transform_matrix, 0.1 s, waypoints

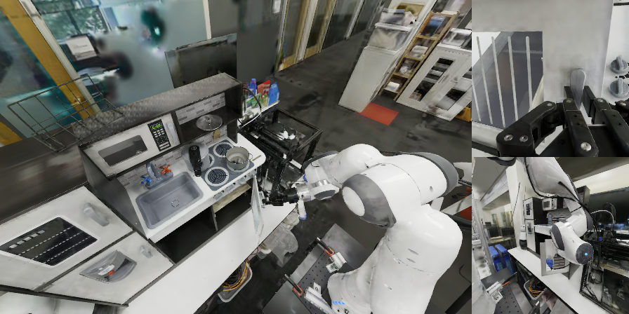R 482 10 139, 55 77 -33, 20 26 94, 18. Camera 222 411 987, 52 -43 -74, -64 -77 -1
matrix: -0.814 0.203 0.545 0.482 0.581 0.258 0.772 0.010 0.016 0.945 -0.328 0.139; gripper: 0.018

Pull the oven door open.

matrix: -0.910 0.073 0.409 0.470 0.410 0.309 0.858 -0.043 -0.064 0.948 -0.312 0.139; gripper: 0.000
